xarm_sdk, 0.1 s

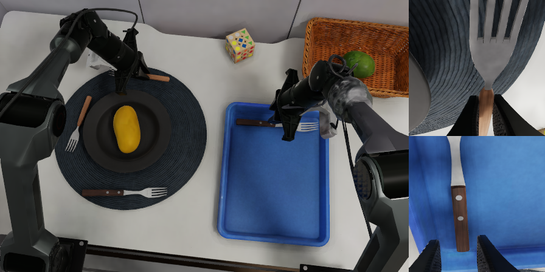R 377 -150 74, 2 30 -95, -100 0 -2, 24. L 456 179 59, 3 -43 -90, 100 -2 5, 10. Camera 11 -20 956, 32 3 -95, 10 -99 0
right.set_servo_cartesian([376.6, -149.7, 74.4, -178.9, 17.8, -89.9])
right.set_gripper_position(207)
left.set_servo_cartesian([456.2, 178.7, 59.0, 177.0, 25.1, 87.5])
left.set_gripper_position(89)

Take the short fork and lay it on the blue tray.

right.set_servo_cartesian([338.6, -174.2, 120.6, -175.6, 7.6, -84.3])
right.set_gripper_position(310)
left.set_servo_cartesian([450.3, 99.3, 71.6, 172.5, 28.3, 87.0])
left.set_gripper_position(0)
